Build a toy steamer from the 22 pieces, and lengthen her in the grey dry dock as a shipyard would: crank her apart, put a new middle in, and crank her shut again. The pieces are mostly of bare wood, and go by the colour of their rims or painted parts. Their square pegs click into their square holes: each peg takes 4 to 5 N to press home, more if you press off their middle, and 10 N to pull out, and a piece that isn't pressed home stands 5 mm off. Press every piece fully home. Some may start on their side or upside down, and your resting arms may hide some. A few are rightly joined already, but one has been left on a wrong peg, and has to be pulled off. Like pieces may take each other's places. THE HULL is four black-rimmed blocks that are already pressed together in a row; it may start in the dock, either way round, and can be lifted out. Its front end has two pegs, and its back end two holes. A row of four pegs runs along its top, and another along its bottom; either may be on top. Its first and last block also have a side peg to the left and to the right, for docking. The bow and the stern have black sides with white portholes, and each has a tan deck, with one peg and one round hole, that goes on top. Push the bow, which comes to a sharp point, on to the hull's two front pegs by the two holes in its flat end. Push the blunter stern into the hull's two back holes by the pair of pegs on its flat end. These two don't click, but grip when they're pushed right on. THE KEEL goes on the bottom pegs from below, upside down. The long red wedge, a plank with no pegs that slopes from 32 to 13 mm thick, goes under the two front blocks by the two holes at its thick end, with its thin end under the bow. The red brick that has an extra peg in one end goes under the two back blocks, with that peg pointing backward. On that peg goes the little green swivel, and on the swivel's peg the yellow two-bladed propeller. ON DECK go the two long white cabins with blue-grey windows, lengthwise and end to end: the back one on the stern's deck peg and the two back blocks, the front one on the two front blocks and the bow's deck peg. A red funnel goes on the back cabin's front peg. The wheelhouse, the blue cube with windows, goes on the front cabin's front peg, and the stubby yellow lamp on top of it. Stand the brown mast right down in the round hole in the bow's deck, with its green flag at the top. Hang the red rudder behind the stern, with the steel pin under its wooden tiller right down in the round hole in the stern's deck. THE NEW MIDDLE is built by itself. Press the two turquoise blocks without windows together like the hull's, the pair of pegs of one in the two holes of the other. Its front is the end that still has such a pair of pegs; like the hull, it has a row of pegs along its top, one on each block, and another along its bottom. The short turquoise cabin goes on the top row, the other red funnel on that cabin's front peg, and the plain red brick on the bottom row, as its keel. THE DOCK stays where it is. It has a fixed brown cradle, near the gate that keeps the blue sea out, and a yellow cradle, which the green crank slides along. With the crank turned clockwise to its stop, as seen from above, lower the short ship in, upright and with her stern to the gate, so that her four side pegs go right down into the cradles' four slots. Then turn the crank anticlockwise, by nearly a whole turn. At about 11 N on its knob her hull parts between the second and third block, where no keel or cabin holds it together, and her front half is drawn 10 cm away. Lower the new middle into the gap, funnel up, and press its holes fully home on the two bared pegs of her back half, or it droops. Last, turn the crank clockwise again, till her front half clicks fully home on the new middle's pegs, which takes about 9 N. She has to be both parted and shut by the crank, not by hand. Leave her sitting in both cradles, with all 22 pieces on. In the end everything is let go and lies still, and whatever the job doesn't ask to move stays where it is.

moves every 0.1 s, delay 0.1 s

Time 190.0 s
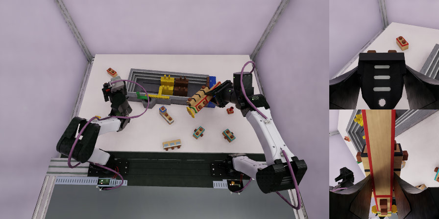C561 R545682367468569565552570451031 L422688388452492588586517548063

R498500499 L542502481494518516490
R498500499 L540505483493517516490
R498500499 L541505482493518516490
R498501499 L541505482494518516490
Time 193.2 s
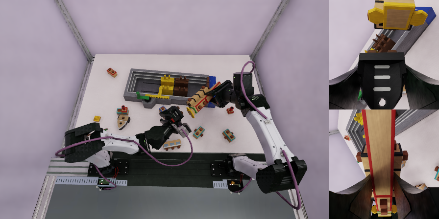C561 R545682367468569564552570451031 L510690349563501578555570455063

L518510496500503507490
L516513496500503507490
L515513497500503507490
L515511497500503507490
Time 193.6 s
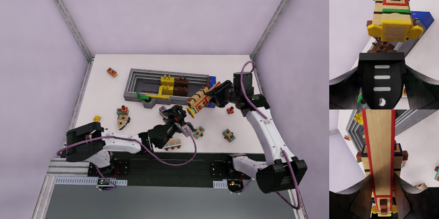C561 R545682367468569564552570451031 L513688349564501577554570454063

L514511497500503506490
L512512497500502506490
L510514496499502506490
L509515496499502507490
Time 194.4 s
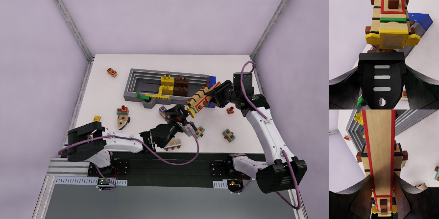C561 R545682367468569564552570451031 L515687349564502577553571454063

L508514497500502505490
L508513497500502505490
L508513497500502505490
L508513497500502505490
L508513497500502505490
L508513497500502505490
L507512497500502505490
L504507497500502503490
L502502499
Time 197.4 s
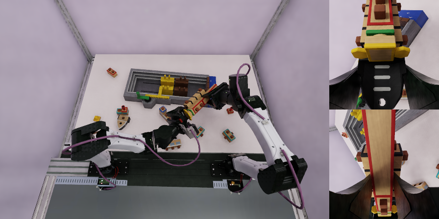C561 R542685365466570563552569451031 L517691348565505575549573453063

R501504500502503501490
R501505500501503501490
R502505500501503501490
R501506499
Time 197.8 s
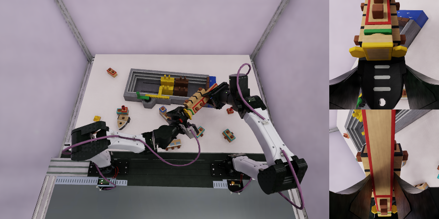C561 R542684366466570563552570451031 L517691348565505575549573453063

R502506499
R501506499
R501506499
R501506499
R502506499
R502506499
R501505499
R501504500
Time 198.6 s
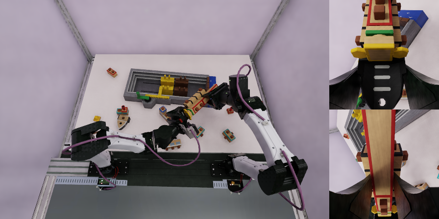C561 R542685365467569564551570450031 L517691348565505575549573453063

R501504500
R501504500
R501504500
R501504500
R501504500
R501504500
R501503500
hold
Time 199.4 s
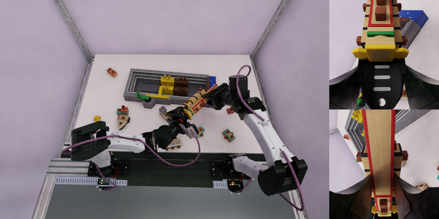C561 R542686365467569564551570450031 L517691348565505575549573453063

hold
hold
hold
hold
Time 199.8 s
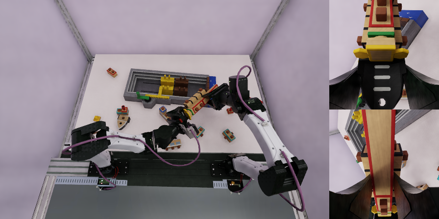C561 R542686366467569565550571450031 L517691348565505575549573453063

hold
hold
R500501500
R499502501
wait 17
R500502501
R500502501
R500502501
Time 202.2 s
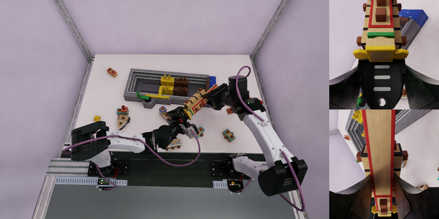C561 R542686366467569565550571450031 L517691348565505576549573453063

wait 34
R500501500
R500501501
hold
hold
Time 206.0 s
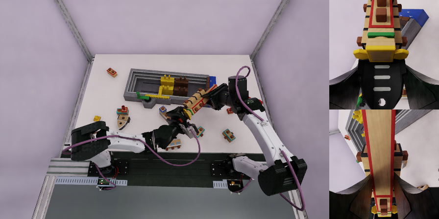C561 R542687366467569564550571450031 L517691349565505576549573453063

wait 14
R498500499500499500490
R495500498500498500490
R494500498
R493500497500497500490
R492499497501497500490
R491499496501496500490
R493499497501497500490
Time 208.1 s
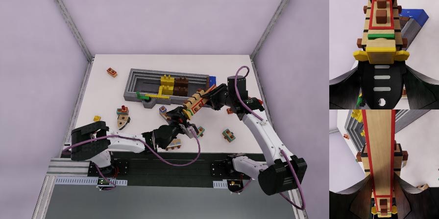C561 R540687366466569564551571451031 L517691349565505576549573453063

R494499497
R493499497
R492499496500497500490
R492499496500497500490
R493500496500497500490
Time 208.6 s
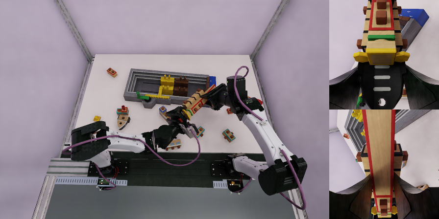C561 R540687366466569564551571451032 L517691349565505576549573453063

R493500496500497500490
R493500496500497500490
R493500496500497501490
R493500496500497501490
R493500495500497501490
R493500496500497501490
R494500495499497500490
R494500495499497500490
R494500495499497500490
R494500495499497501490
R493500495499497501490
R494500496499497501490
R494500496499497501490
R500500501500498500490
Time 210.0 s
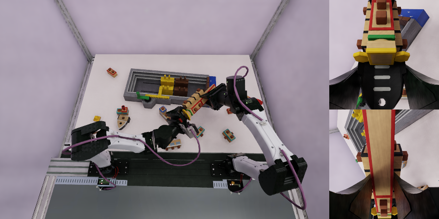C561 R540687366467569565551571451031 L517691349565505576549573453063

R506500506500500500490
R506499505
R504499504
R504496501502502498490
R504495499503504497490
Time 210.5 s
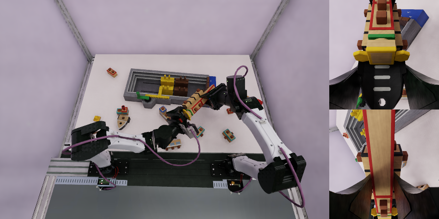C561 R540688366465569563551571451031 L517691349565505576549573453063

R504495499503504498490
R505495500503504498490
R505496500502504498490
R505497500502503498490
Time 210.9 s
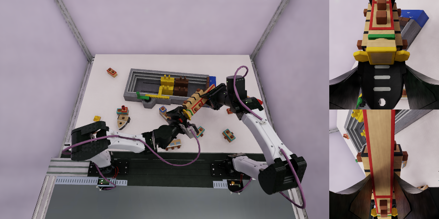C561 R540687366466569564551571451031 L517691349565505576549573453063

R505497500502503499490
R505497500502503499490
R505497500502503499490
R505497500502503499490
R505497500502503499490
R505497500502503499490
R505497500502503499490
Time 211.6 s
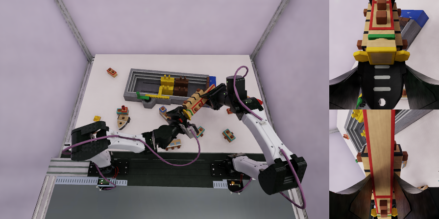C561 R540687366467569565551571451031 L517691348565505576549573453063

R504498501501503499490
R503500501
R503500502 L499501500
R503500502
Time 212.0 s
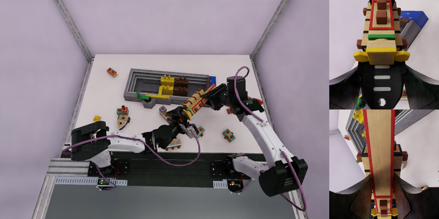C561 R541686366467568566551571451031 L517691348566504575549573453063

R503500502 L499501500
R503500502
R503501502
R503500502
R502500502
R502500502 L499501500
R503500502 L499501500
R503500502
R503500502
R502500501
R504500503
R506500505500500500490
R505499505
R504499505
R502498502501501499490
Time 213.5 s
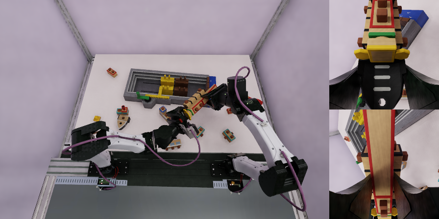C561 R542687366469569566550571450031 L517691348565505576549573453063

R501497499502503498490
R501497499502503499490
R502497500502503499490
R501498500
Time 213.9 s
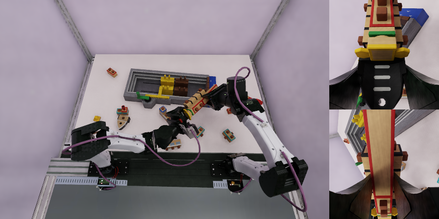C561 R542686366471568567551570450031 L517691348565505576549574453063

R500498501
R500498501
R501498501
R500498501
R500498501
R500498501
R500498501
R501498501
R500498501
R500498501
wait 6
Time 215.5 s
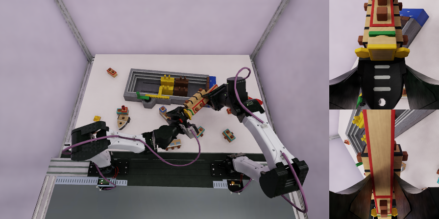C561 R542686366472568567550570450031 L517691348565505576549573453063

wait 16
R498500501
R497500501
R497501501
R497501500
R497501500
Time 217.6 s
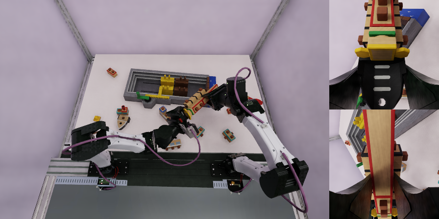C561 R542686366472568568550570450031 L517691349565505576549573453063

R498501500
R498501500
R497501500
R498501500
R498501500
R497501500
R498501500
R498501500
R497501500
R498501500
R497501500
R497501500
R497501500
R497501500
R497501499
R498501499
R498501499
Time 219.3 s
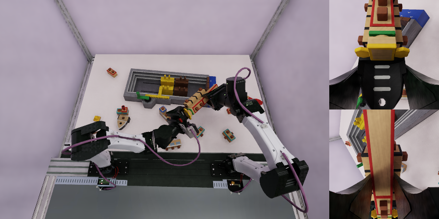C561 R542686366473568568550571450031 L517691349565505576549573453063

R498501499
R498501499
R498501499
R498501499
R498501499
R498501500
R498500500500500500490
R498500500
R498500500
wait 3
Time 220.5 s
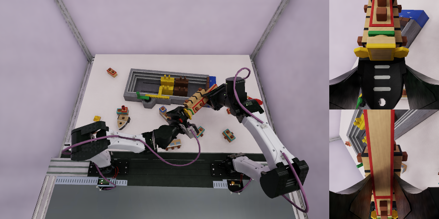C561 R542686366473568569550571450031 L517691348565505576549573453063

L499501501
L499501501
hold
L499501501
L499501501
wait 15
R496500499500498500490
R493500497500497500490
R492500497500496500490
R491500496500496500490
R492500496500496500490
R494500496500497499490
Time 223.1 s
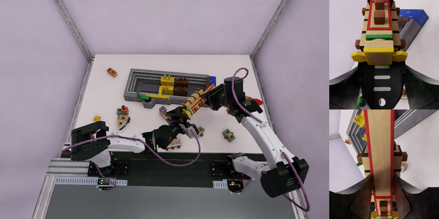C561 R540686366472568568551571451031 L517691348565505576549573453063

R495500496500497499490
R495500496
R494500495499497500490
R493500494499496500490
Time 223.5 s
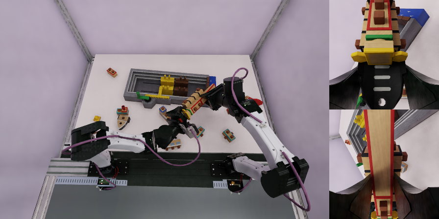C561 R540686366473567569551571451031 L517691349565505576549574453063

R493500494499496500490
R493500494499496500490
R494500494499496500490
R494500494499496500490
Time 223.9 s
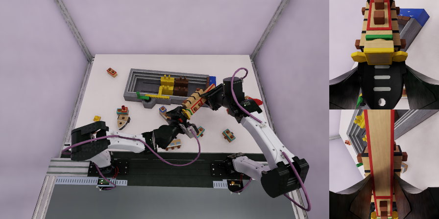C561 R540686366473567569551571451031 L517691349565505576549574453063

R494500494499496501490
R494500494499496501490
R493500494499496501490
R493500494499496501490
R494500494499496501490
R494500494499496501490
R494500494499496501490
R494500494499496501490
R494500494499496501490
R494500494499496501490
R494500494499496501490
R500500500499498500490
R506499506500500500490
R506499506
R505499505
R507499502501503498490
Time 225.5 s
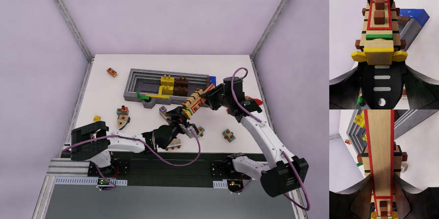C561 R540686367472567568551571451031 L517691349565505576549573453063

R508500499502506498490
R508500499502506498490
R508500500502506498490
R507502501501505498490
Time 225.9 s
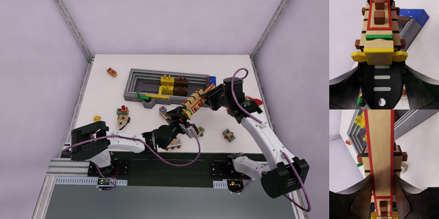C561 R540686366473567570551571452031 L517691348565505576549573453063

R507502501500504499490
R507502501500504499490
R507502501500504499490
R506502501500504499490
R507502501500504499490
R507502501500504499490
R507502501500504499490
R506502501500504499490
R507502501500504499490
R506502501500504499490
R506502502500503499490
R506502502500503499490
R506502502500503499490
R506502502500503499490
R506502502500503499490
R506502502500503499490
R506502502500503499490
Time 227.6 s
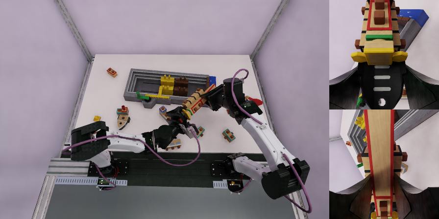C561 R540686366474566570551571451031 L517691348565505576549573453063

R505502502500503499490
R505502502
R504501501
R504501502
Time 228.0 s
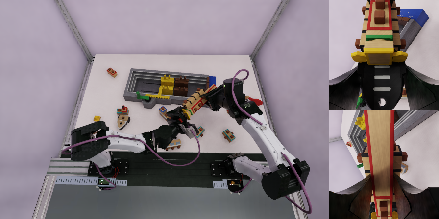C561 R541686366474566570550571451031 L517691348565505576549573453063

R504501502
R504501502
R504501502
R503501502
R503501502
R503501501
R503501502
R503501502
R503501502
R503501502
R503501502
R503501502
R503501501
R503501501
R503501501
R502501501
R502501501
R502501501
R503501501
R502501501
R502501501
R502501501
R502501501
R502501501
R502501501
R503501501
R503501501
R502501501
R502501501
R502501501
R502501501
R502501501
R502501501
R502501501
R502501501
R502501501
R502501501
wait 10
R503500503
R505499505500500500490
R505499505
R505499505
R503498501501501499490
R501497498501502498490
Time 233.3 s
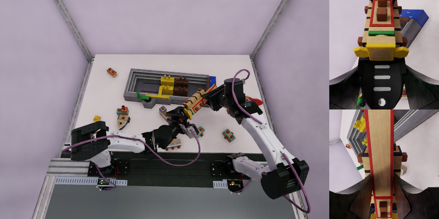C561 R542687367476567570549571449031 L517691348565505576549573453063

R501497498
R502497498
R502498498
R501498498
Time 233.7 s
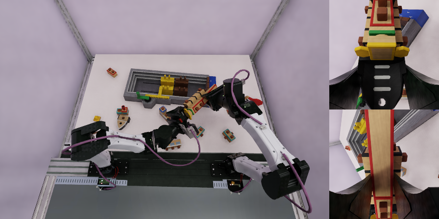C561 R542687367478567571550570449032 L517691348565505576549573453063

R501497497
R500497497
R499497497
R499497497
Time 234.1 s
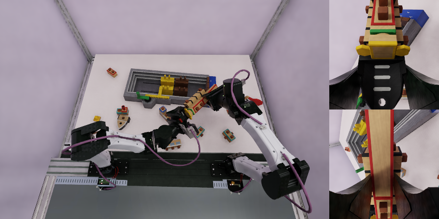C561 R543687367479567571550570449031 L517691348565505576549573453063

R500497497
R499497497
R499497497
R499497497
R499497497
R499497497
R499497497
R499497497
R499497497
R499497497
R499497497
R499497497
R499497497
R499498498
R498498498
R498498498
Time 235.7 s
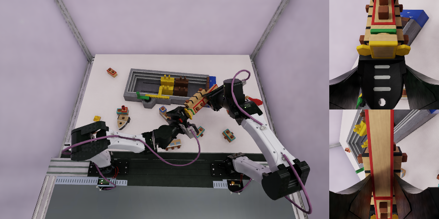C561 R543687366480567572550570449031 L517691348565505576549573453063

R498498498
R498498498
R498498498
R497498498
R498498498
R498498498
R498498498
R497498498
R497498498
R498498498
R498498498
R498498498
R498498498
R498498498
R498498498
R497498498
R497498498
R497498498
R498498498
R498498498
R498498498
R498498498
R498498498
R498498498
R497498499
R497498499
R497498499
R497498499
R497498499
R497498499
R498498499
R498498499
R497498499
R497498499
R497498499
R498498499
R497498499
R497498500
R497498499
R498498500
R497498499
R497498499
R497498499
R498498500
R497498500
R497498499
R497498499
R497498500
R497498500
R497498499
R498498500
R497498500
R497498500
R497498499
R497498500
R498498499
R497498500
R497498500
R497498499
R498498500
R497498500
R497498499
R497498499
R498498500
R497498500
R497498499
R497498499
R498498500
R497498500
R497498499
R497498499
R498498500
R497498500
R497498499
R497498499
R497498500
R496498500
R495498500501499500490
R496498500
R496498500
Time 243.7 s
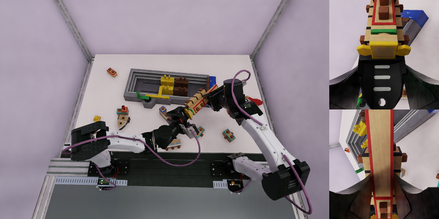C561 R543687366481567571550569449031 L517691348565505576549573453063

R496498500
R496498500
R496498500
R496498500
R496497500
R497498500
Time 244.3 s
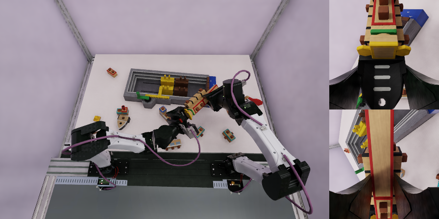C561 R543687366481567572551569449031 L517691348565505576549574453063

R497498500
R497497500
R497497500
R497498500
R497498500
R497498500
R497497500
R497498500
R497498500
R498498500
R498497501
R498498500
R498497501
R498497501
R498498500
R498498500
R498498500
R498498501
R498498501
R498498501
R498498500
R498498501
R498498501
R498498500
R498498501
R498498501
R498498501
R498498500
R498498500
R498498501
R498498501
R498498501
R498498500
R498498501
R498498501
R498498501
R498498500
R498498501
R498498501
R498498501
R498498501
R498498501
R498498501
R499498501
R499498501
R499498501
R500498501
R500498501
R500498501
R500498501
R500498501
R500498501
R500498501
R500498501
R500498501
hold
R500498501
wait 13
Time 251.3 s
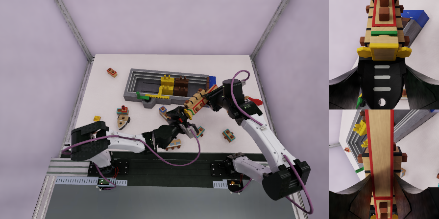C561 R543686366480567572551570449031 L517691348565504576550573453063

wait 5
R499499501
R498497501501500500490
R498497501
R498498501
R498499501 L499502500
L499502500
L499502500
L499502500
L499502500
L499502500
L499502500
L499502500
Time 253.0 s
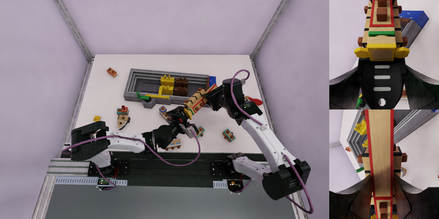C561 R542686366480566572551570450031 L517691348565504576550573453063

hold
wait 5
R497501498500499500490
R493501497500498500490
R492501496500497500490
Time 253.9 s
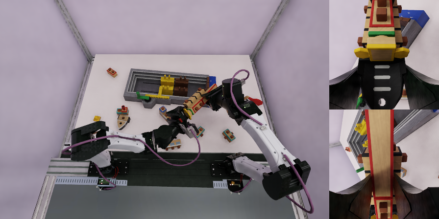C561 R541685366479566572551570451031 L517691348565504576550573453063

R494502496
R496502496499498500490
R495502495
R495502496
